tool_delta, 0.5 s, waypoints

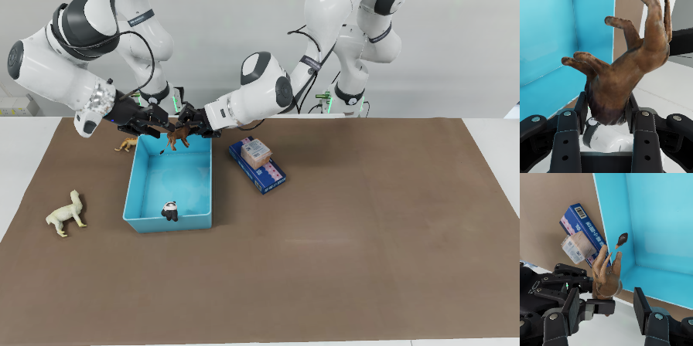R -242 615 582, 58 79 22, -82 57 12, 56. L -204 659 635, -79 57 20, -59 -80 -6, 39. Camera 873, 2 81 59, 100 -3 0

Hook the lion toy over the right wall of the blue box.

R497503533500504499499 L500500500500500500461
